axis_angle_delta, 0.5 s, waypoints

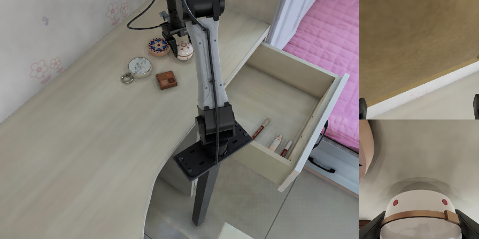R 333 -443 248, -34 5 -94, -17 -99 1, 59. L 278 250 545, 85 0 -53, -1 -100 -1, 98. Camera -240 -36 946, 44 -30 -85, -56 -83 0

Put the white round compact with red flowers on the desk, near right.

right position: -0.7 0.7 -1.1; rotation: 0.44 0.64 -0.62 2.1; gripper: 1.8
left position: 0.0 0.0 0.0
